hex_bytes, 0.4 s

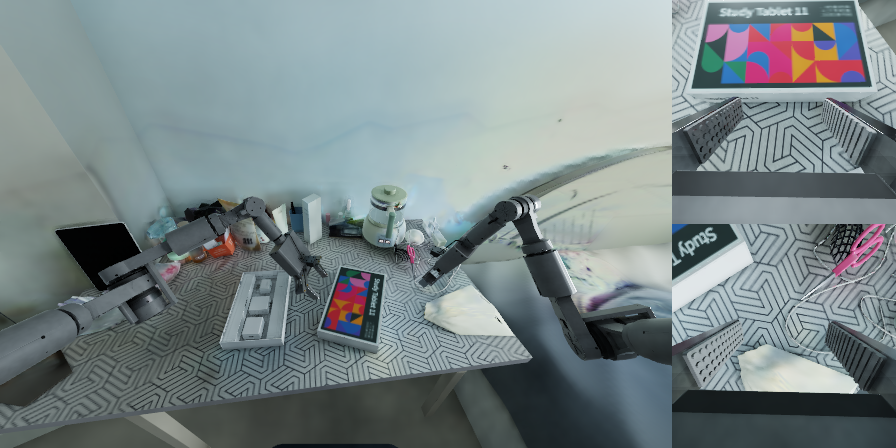R 300 565 498, -21 94 26, 73 -3 68, 81. L -47 583 472, 56 82 -15, -27 1 -96, 79. Base. Camera 650, 0 58 81, 100 0 0

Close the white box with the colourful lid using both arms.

968272912A6AA9C32B000800800800800800800000800800800
